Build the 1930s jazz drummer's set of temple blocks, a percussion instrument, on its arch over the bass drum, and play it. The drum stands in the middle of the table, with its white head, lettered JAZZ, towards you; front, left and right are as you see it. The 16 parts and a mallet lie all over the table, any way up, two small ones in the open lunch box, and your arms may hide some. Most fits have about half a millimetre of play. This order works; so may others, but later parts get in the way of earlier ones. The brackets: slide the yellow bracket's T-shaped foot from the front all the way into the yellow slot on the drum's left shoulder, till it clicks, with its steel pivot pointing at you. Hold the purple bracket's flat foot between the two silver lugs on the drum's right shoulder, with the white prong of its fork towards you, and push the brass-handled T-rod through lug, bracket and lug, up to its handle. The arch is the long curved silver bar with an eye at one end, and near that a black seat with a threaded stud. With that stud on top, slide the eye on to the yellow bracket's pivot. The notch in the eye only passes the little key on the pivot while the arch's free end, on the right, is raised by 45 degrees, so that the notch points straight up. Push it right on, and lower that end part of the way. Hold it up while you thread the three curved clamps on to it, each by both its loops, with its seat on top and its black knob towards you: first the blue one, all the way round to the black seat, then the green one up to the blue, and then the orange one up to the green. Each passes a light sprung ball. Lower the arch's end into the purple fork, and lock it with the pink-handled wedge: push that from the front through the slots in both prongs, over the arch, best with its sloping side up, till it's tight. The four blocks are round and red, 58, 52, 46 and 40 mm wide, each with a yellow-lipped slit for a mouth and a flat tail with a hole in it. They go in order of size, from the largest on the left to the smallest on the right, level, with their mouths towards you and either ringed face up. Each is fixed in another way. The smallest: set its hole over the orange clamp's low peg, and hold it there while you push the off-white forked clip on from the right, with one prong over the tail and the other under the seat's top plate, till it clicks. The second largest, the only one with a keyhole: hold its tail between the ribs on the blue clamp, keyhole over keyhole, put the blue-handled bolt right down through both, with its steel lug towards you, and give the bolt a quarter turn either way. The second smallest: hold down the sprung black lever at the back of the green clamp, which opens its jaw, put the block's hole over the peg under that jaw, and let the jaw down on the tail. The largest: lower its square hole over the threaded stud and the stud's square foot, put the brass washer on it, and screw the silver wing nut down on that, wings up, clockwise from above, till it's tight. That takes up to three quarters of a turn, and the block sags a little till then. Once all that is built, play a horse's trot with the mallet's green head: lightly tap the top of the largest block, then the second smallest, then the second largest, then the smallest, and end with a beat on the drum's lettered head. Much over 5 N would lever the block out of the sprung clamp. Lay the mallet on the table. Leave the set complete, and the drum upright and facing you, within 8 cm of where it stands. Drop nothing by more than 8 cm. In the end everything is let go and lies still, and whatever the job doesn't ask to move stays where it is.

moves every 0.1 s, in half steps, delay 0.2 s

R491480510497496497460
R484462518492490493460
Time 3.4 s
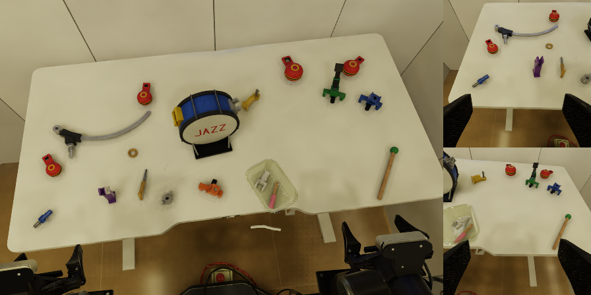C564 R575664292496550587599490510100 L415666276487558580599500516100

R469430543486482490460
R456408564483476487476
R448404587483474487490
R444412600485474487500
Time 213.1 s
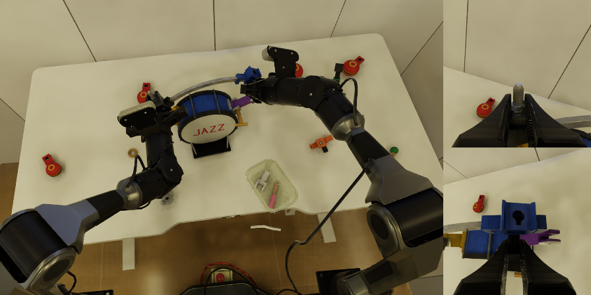C564 R515662371453570553588541524012 L459659364481515597593470523014

R488498497502500492490
R492500498
hold
hold
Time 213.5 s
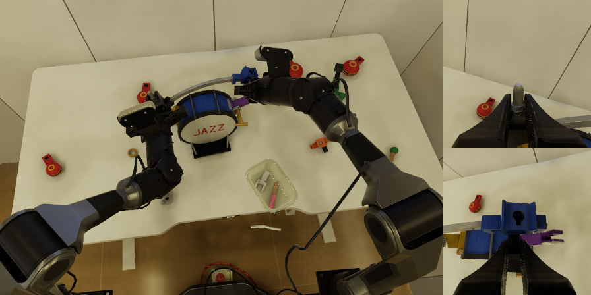C564 R514661370457572555590536523012 L459659364481515597593470523014

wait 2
R494500500501496498514
R488498499501494498505
R486496498501494496500
R487502496499492496500
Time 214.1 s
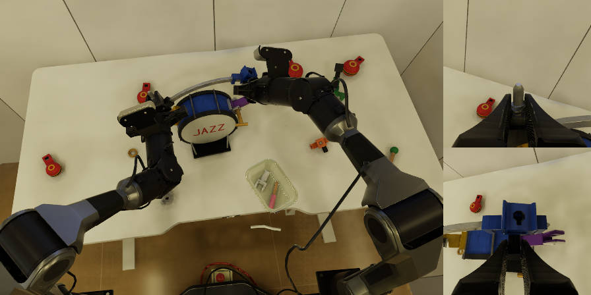C564 R513660370456571555590536525020 L459659364481515597593470523014

R487506496497492495500
R487508496497492495500
R487510496497492495500
R483508495497492495500
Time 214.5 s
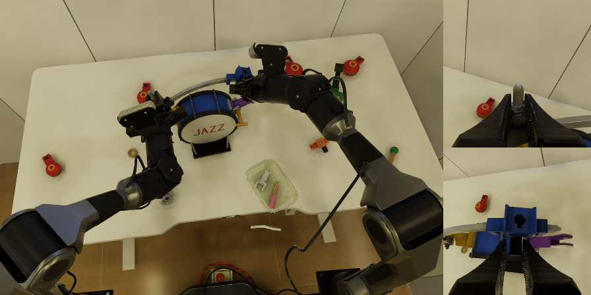C564 R510658370455571555589535528017 L459659364481515597593470523014

R483508495497494495500
R481510493497492495500
R483510493497494495500
R485512496497494495500
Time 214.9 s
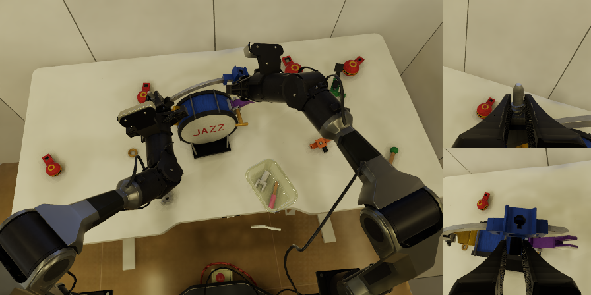C564 R508657369454571553589533532017 L459659364481515597593470523014

R485514496497494495500
R485514496495494496500
R487516496495494496500
R487516494495494496500
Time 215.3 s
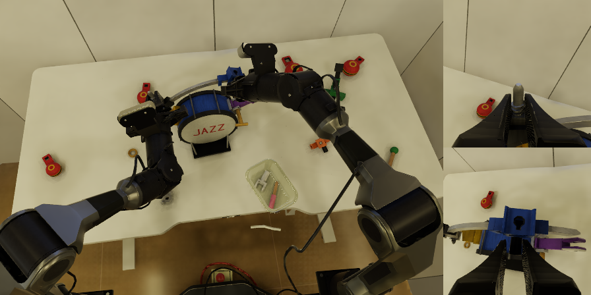C564 R505656368453571553588532535017 L459659364481515597593470523014

R485516494495492494500
R481516493495492494500
R481516493495490494500
R482516491495492494500
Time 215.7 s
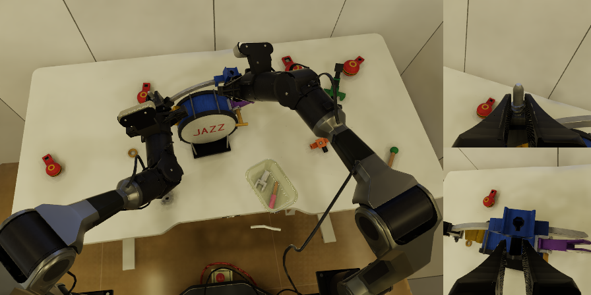C564 R503656368453572551587531537017 L459659364481515597593470523014

R487516494495494494500
R485516494495494494500
R485518494495492494500
R483518493495492494500
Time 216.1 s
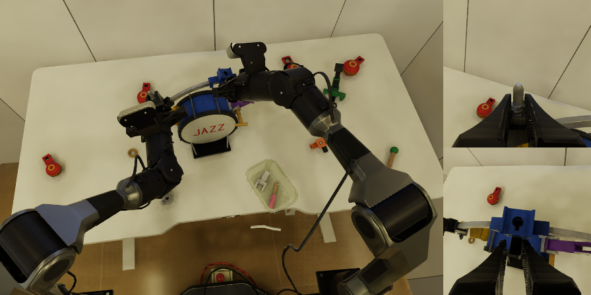C564 R500655367452572549586530540017 L459659364481515597593470523014

R483518493495492494500
R483518493495492494500
R487518494495494494500
R487518494495494494500
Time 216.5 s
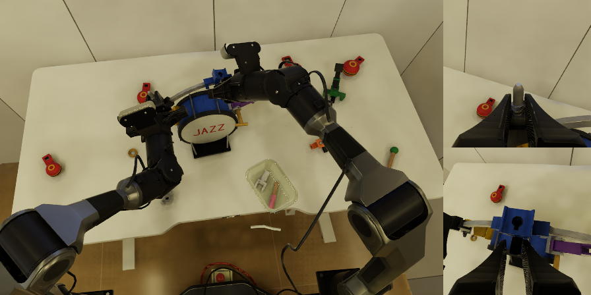C564 R498655366451573547585530543017 L459659364481515597593470523014

R485520494495494494500
R479520492495492494500
R476520491493490494500
R472520490493490496500
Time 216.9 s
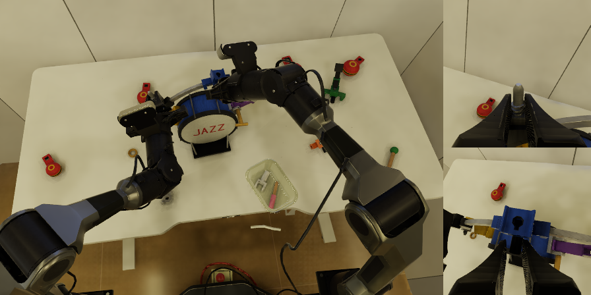C564 R497655366452574547585527545017 L459659364481515597593470523014

R478520490493492496500
R482520489493492496500
R484520491493494496500
R482522491493492494500
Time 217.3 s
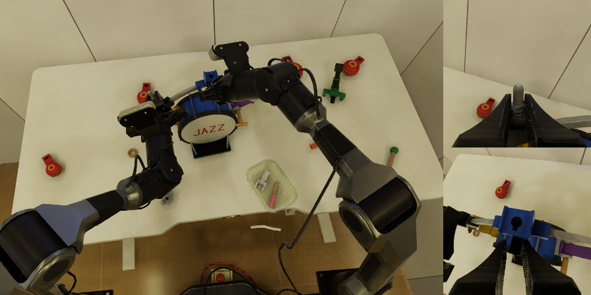C564 R493655364451575544583527548017 L459659364481515597593470523014

R481522493493492494500
R483522493493492494500
R489520495495494494500
R489520495495494494500
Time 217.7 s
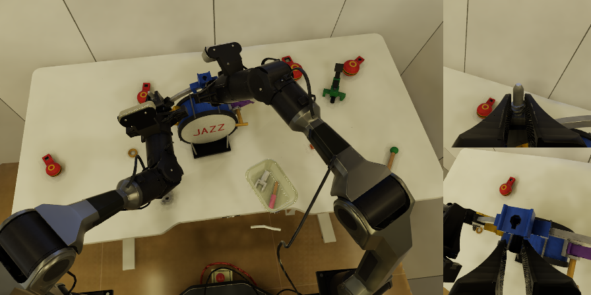C564 R490656363450576541582527551017 L459659364481515597593470523014

R487520494495494494500
R487520494495494494500
R493520496495496494500
R498518499495498496500
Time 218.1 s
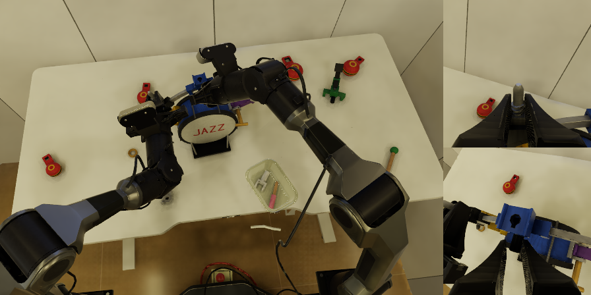C564 R487656362449577539581526553017 L459659364481515597593470523014

R500518500495498496500
R502518501495498496500
R504518501
R504518501
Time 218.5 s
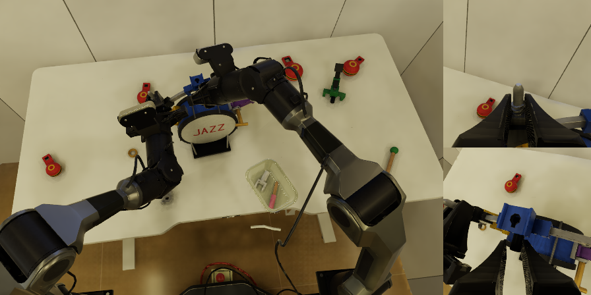C564 R487656362449577538581526553017 L459659364481515597593470523014

R504518501
R502518501
R504518501
R504518501
R503518503
R503518503
R504518501
R504518501
R502518501
R504518501
R504518501
R504518501
R504518501
R504518501
R504518501
R503518503
R504518501
R502516501
R502516501
R509506496497500497507
R515498492497500497507
R533484487497502497527
R551472483497506497524
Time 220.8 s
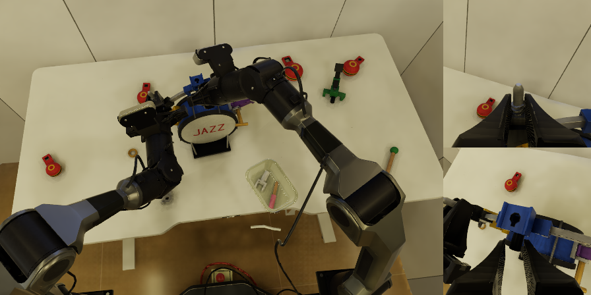C564 R487657361450578537580526554023 L459659364481515597593470523014

R576478491497514495511
R592496499498520493500
R594510506496524491500
R595518511496526491500
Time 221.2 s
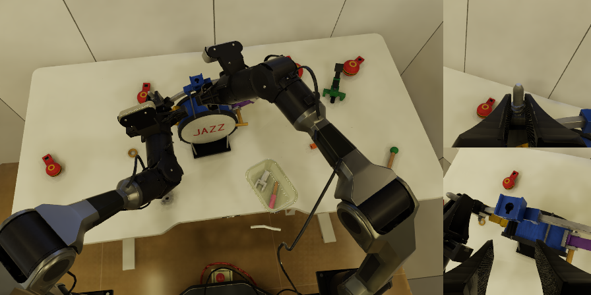C564 R496652359453579539583525550046 L459659364481515597593470523014

R594518515496528491500
R597516516498528491500
R569510514499520496500
R566518517499520496500
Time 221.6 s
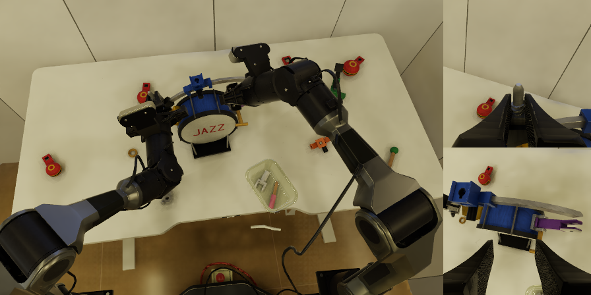C564 R510655361463582543590520538046 L459659364481515597593470523014

R571530521500520494500
R582538526500524494500
R585544531500524494500
R580546532500524494500
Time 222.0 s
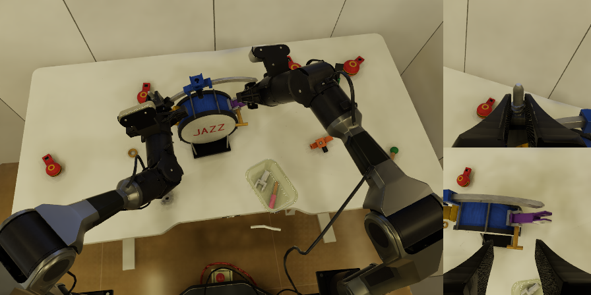C564 R521659363470584546594517529046 L459659364481515597593470523014

R578548531500522494500
R556536522499516496500
R556540522499516496500
R563548527500518494500
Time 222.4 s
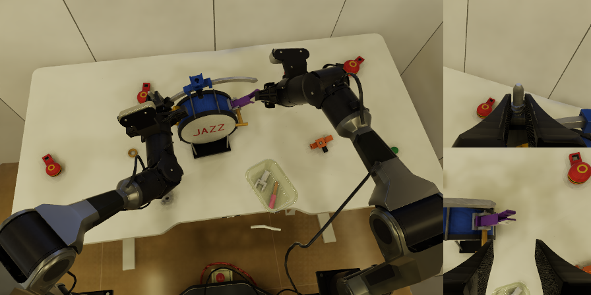C564 R532665368478585549597514519046 L459659364481515597593470523014

R574560532498522493500
R558550523497516495500
R558552523495516494500
R562554524496518493500
